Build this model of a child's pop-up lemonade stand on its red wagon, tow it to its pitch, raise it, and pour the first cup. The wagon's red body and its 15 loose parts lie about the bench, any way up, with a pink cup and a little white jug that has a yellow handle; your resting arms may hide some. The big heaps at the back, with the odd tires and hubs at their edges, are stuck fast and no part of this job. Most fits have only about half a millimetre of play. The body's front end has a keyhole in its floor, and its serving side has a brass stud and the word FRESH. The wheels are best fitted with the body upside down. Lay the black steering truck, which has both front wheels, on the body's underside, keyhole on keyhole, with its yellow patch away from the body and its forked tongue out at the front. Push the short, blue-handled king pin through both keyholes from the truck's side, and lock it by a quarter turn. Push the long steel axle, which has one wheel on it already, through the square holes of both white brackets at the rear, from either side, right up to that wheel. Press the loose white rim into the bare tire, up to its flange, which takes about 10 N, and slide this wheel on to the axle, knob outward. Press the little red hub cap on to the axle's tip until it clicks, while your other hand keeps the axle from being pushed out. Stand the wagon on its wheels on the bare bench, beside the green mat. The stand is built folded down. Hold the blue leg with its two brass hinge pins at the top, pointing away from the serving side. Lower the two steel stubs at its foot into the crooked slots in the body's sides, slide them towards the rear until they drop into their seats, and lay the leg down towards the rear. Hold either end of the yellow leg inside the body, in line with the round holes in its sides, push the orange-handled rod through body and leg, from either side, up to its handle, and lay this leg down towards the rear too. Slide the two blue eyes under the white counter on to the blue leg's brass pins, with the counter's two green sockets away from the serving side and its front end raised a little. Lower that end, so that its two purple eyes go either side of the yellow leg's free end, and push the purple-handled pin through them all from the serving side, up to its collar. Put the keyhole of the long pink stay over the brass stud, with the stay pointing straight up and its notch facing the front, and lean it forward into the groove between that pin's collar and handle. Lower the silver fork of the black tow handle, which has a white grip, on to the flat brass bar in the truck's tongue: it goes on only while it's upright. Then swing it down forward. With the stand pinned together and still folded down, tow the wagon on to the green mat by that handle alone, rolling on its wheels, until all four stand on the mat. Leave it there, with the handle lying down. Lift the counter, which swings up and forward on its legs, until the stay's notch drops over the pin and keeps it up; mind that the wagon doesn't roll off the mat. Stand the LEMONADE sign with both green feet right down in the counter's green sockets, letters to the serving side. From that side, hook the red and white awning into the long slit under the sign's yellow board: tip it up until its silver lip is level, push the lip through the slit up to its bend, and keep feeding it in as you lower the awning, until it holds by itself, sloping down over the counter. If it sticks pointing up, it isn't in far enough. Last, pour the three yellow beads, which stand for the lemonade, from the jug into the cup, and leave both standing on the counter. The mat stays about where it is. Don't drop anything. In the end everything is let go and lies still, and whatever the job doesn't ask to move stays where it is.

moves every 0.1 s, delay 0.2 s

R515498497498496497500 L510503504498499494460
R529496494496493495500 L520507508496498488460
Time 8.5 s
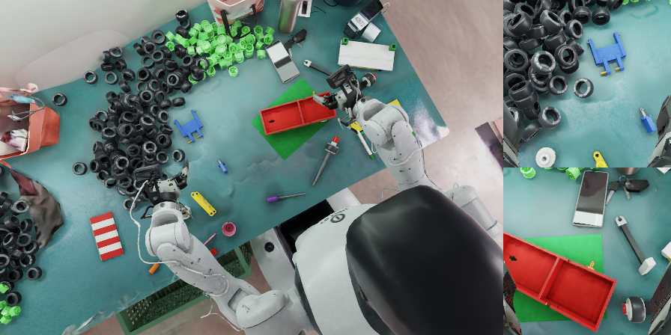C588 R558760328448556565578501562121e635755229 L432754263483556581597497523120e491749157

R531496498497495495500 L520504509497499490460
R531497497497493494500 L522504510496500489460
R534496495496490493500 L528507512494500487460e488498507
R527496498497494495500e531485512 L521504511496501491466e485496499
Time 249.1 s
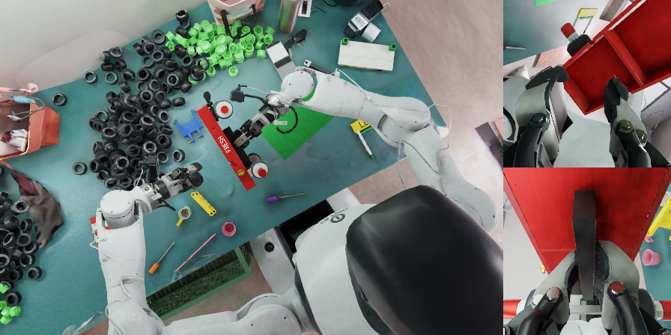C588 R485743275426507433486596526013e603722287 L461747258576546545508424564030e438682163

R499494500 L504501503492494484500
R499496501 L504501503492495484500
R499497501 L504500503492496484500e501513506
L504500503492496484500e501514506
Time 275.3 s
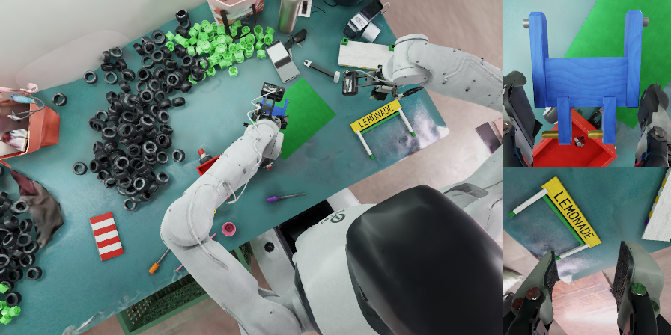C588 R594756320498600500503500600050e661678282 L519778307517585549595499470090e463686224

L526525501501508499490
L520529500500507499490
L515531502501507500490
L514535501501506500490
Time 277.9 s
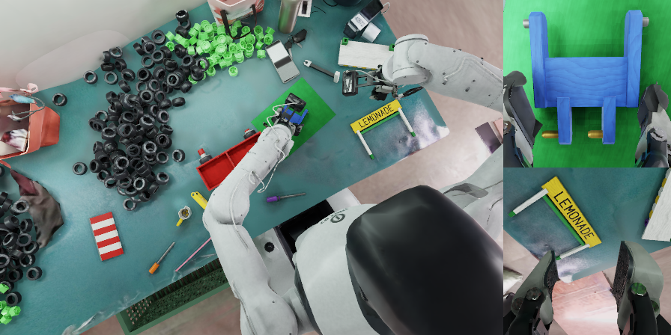C588 R594756320498600500503500600050e661678282 L537814310531582548585500447090e482712229

L501506500
L501505500
L500502500
hold
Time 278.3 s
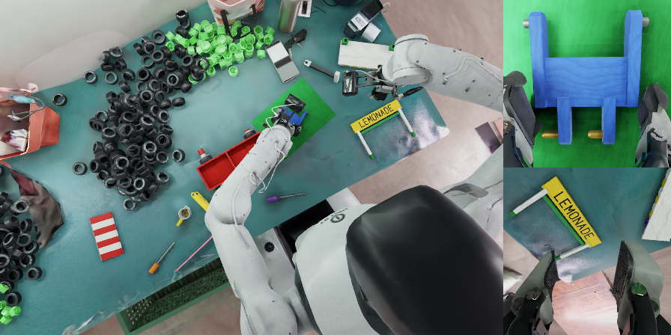C588 R594756320498600500503500600050e661678282 L537817310531582549585500447090e483713228

hold
hold
L500501499500500500514
L500501499500500500514
L500501499500500500512
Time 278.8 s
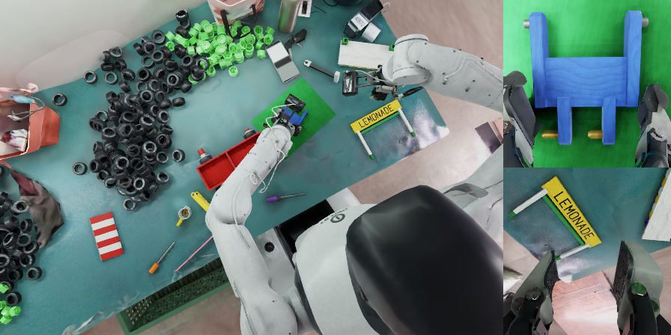C588 R594756320498600500503500600050e661678282 L537817310531582549585500447091e483713228

hold
hold
hold
hold
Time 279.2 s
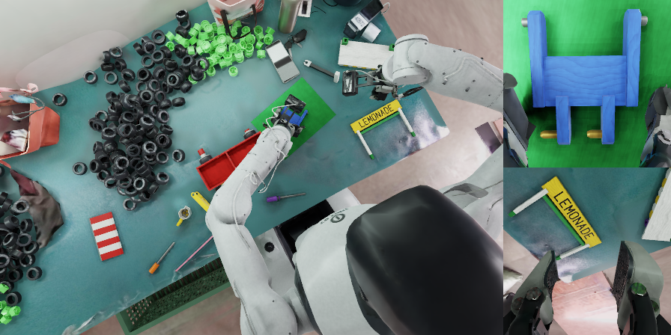C588 R594756320498600500503500600050e661678282 L537817309531582549585500447102e481711228

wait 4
L494483491
L488467482
L486452484498500501500
L489445487496500502500
L490440493496501502500
L489440494496501503500e475468489
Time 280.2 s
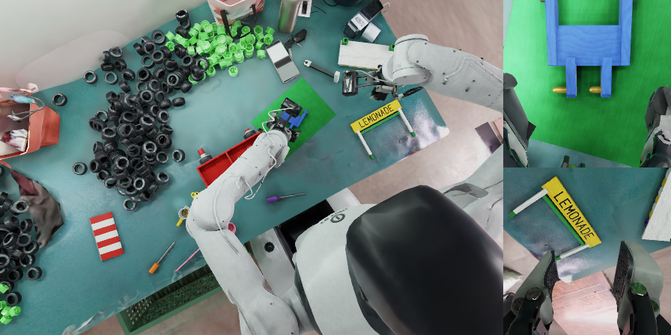C588 R594756320498600500503500600050e661678282 L531801302528584545585499448102e470701226

L489440495497500503500e477472487
L491440494497500501500
L489440494497500502500
L488440495496500503500
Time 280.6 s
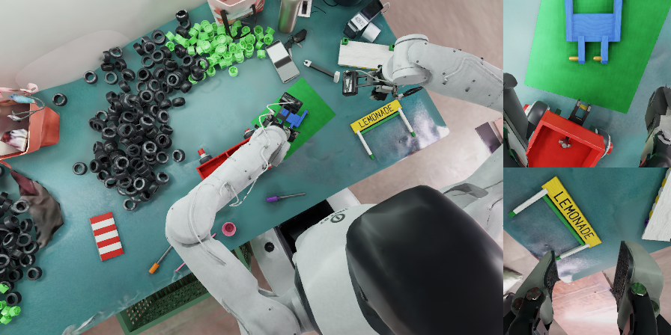C588 R594756320498600500503500600050e661678282 L526778298525589539585499448102e461687222

L488441495496501503500
L488441495497501503500e490476488
L481459489497500503500e487487483
L476478485497500502500
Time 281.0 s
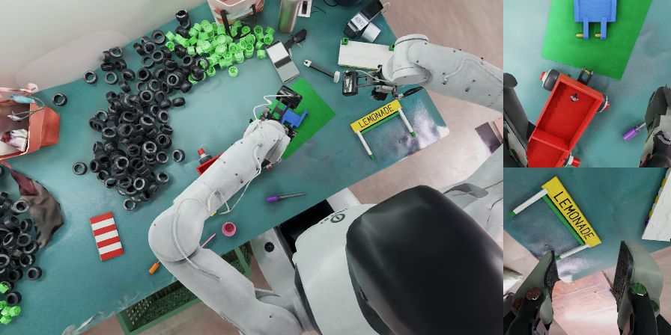C588 R594756320498600500503500600050e661678282 L521756294521593532585499448102e456675217

L473488481496500503500
L472492481497500503500
L471497480497500502500
L470500479496500502500
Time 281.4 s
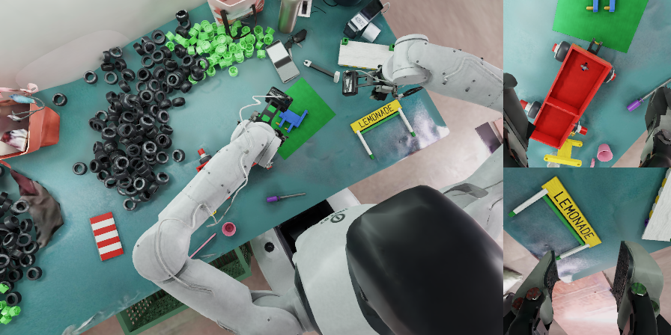C588 R594756320498600500503500600050e661678282 L512749288518594528585500448102e451672211

L481499487498500502500e491504485
L480499487498500502500e491506485
L477499481496500501500
L470500479496500502500
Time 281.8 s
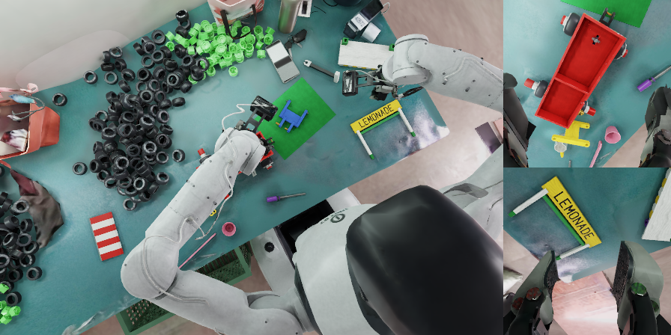C588 R594756320498600500503500600050e661678282 L501749281515596524585500448102e446671203

L481499487
L480499487498500502500
L475499482497500502500
L469499479496499502500
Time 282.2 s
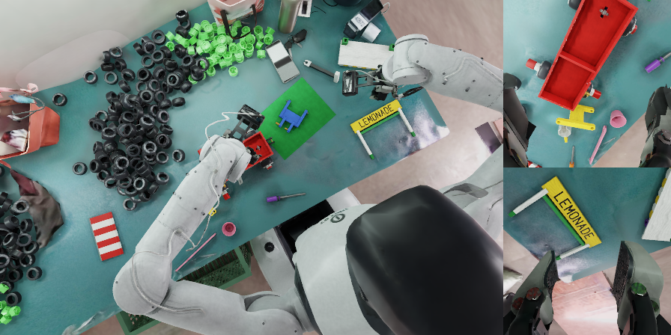C588 R594756320498600500503500600050e661678282 L491749273512597519585500447102e442671194

L480499486498500502500
L481499487498500502500
L476499482496500502500
L469499480496499503500
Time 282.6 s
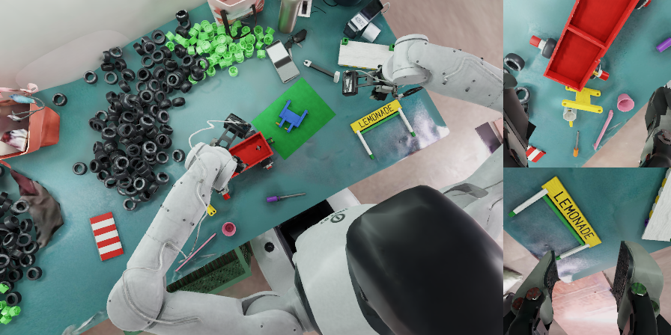C588 R594756320498600500503500600050e661678282 L481749266510598515585500447102e440671187

L480499487
L481499486498500501500
L475499482497501502500
L469500480496500503500
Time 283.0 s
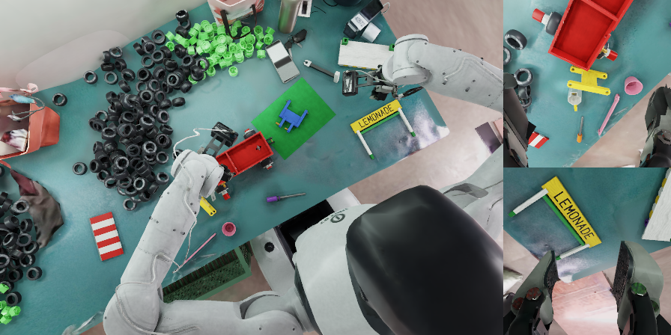C588 R594756320498600500503500600050e661678282 L471749259507599510585500447102e439671180

L480499487
L479502487498499501500
L474505483497499502500
L471507481497499502500
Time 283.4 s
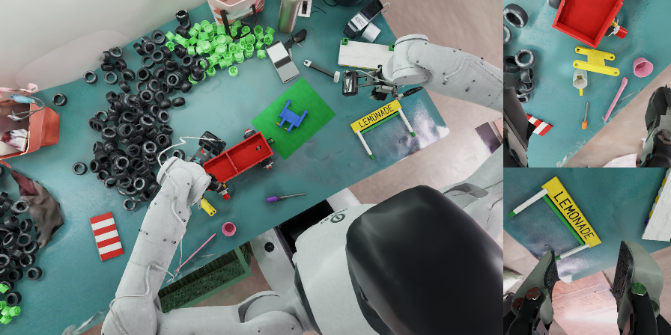C588 R594756320498600500503500600050e661678282 L462750253504600506585500447102e438671173

L480505487498500501500
L484506489498499501500
L485507490498500502500e501495495
L486508490e501494496
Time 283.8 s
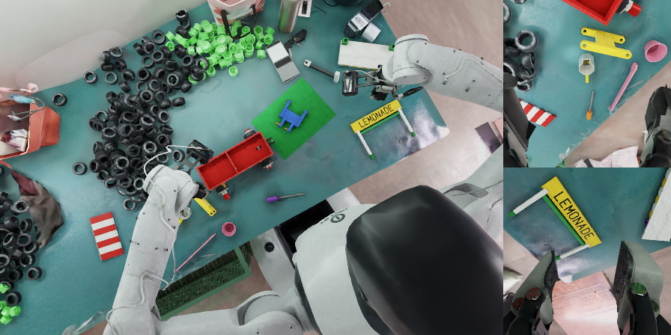C588 R594756320498600500503500600050e661678282 L453752247502600503585500447102e438672168

L488505493499499501500
L490503495
L492502496499500501500
L493503496
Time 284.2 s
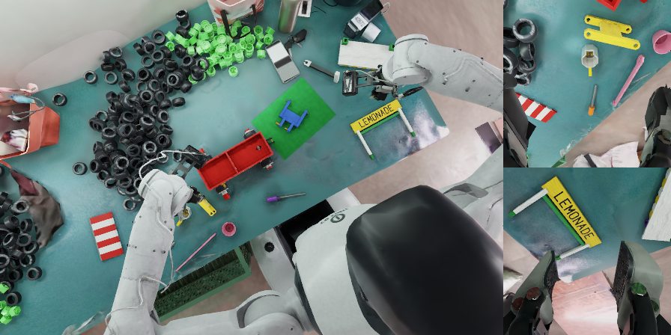C588 R594756320498600500503500600050e661678282 L448755243501600501585500448102e438671167

L493503496
L493503496
L494503496499500500500e501495500
L496502497e501493502
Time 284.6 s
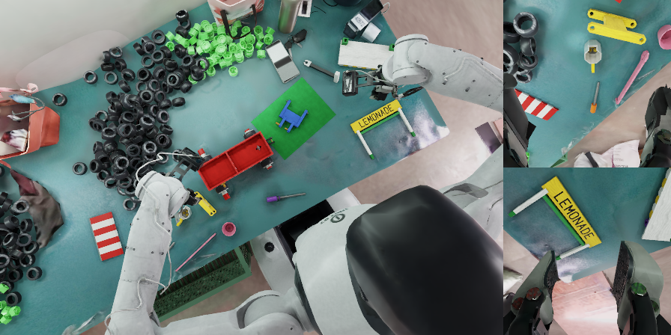C588 R594756320498600500503500600050e661678282 L446756242500600500585500447102e438671166

L497499500
L498499502
hold
hold
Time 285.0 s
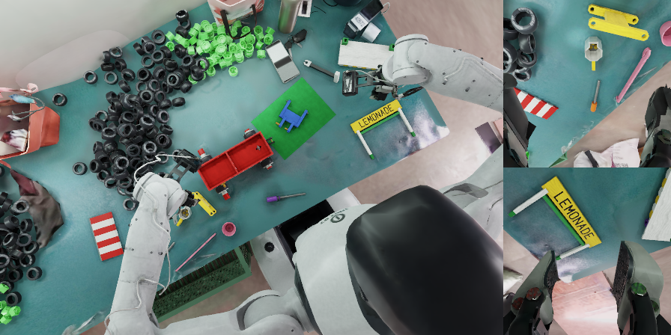C588 R594756320498600500503500600050e661678282 L445757241500600499585500447102e438670166

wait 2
R489509498500503500508
R477518496500506500508
R476521494499505499505
R476521493499505499500
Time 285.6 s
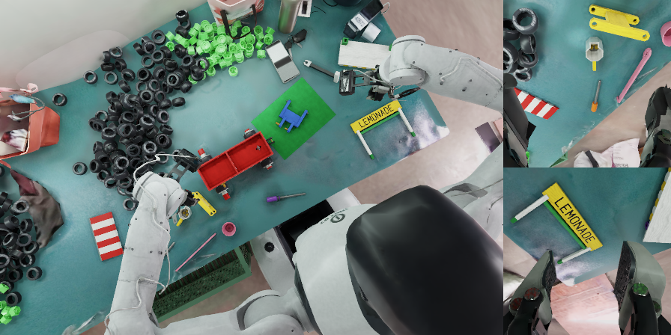C588 R589759320497600501508499600057e658677285 L444757241500600499585500447102e438670166

R474522493499506499500
R476521493499506499500
R475521494499506499500
R473522494500507500500e470501513
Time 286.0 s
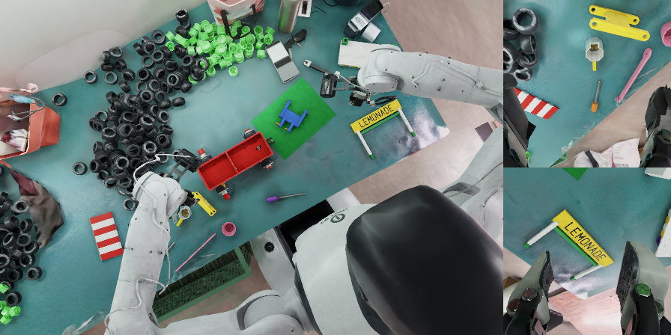C588 R579768318498600500517500599058e648677291 L444757241500600499585500447102e438670166

R475521494500506500500e472503511
R477521494499506499500
R474523493499507500500
R474521493500506500500
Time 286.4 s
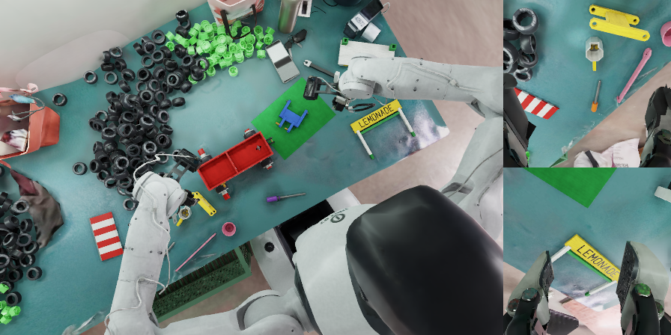C588 R568776316498600500527500596058e636679295 L444757241500600499585500447102e438670166

R475521493500507500500
R472521494499507500500
R474520494499506500500
R474521494500507500500
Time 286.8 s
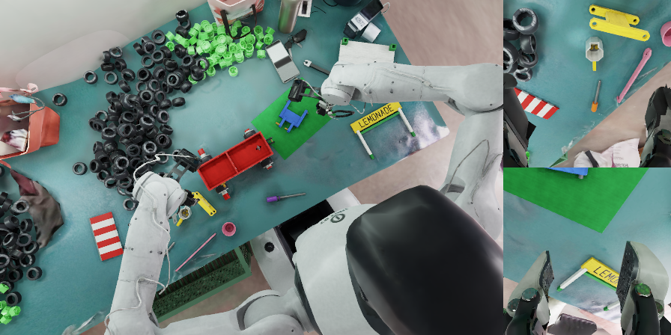C588 R557784314498600500537500593058e625684298 L444757241500600499585500447102e438670166

R474521493500507500500
R476520493499506500500e477522499
R485512496499503500500e487517499
R489511496499503500500
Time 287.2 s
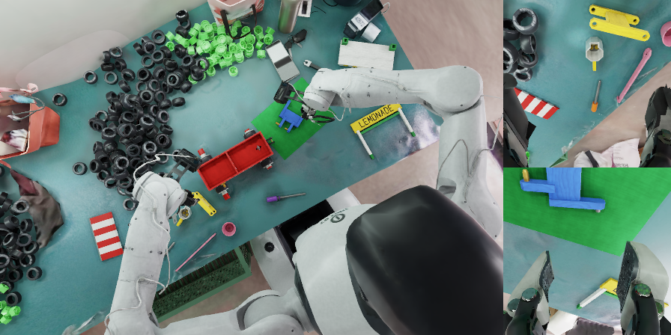C588 R547792312498600501546500589058e615690298 L444757241500600499585500447102e438670166

R488510497500503500500
R487510496500503500500
R489508497
R492507498
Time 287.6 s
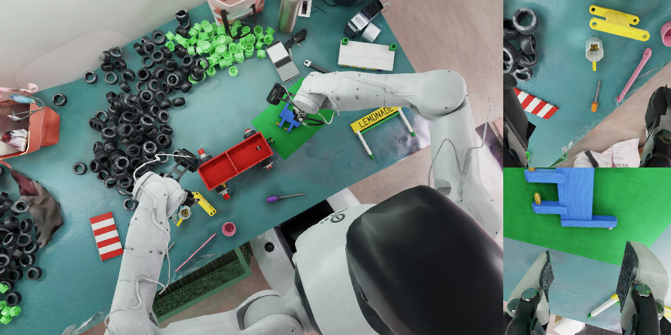C588 R542796311498600501549500587058e610694298 L444757241500600499585500447102e438670166

R494506498499502500500
R494505498
R494504498
R494504498500501500500
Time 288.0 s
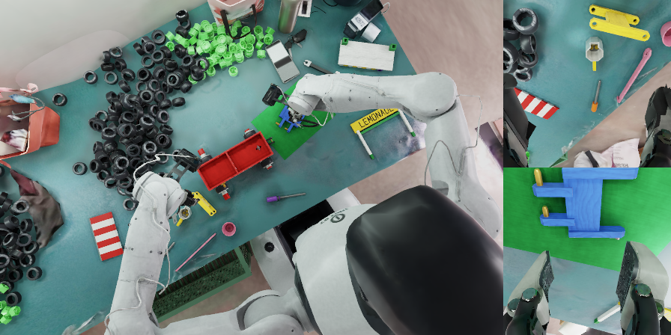C588 R539798310498600500551501586058e607697297 L444757241500600499585500447102e438670166

R495505498
R497503499
hold
hold
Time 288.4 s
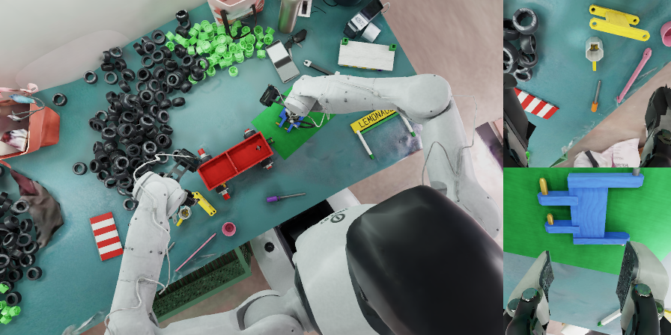C588 R537799310499600501552500586058e605698297 L444757241500600499585500447102e438670166

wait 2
R499515499500501500500
R498526500
R500528499
R500519500500501500500
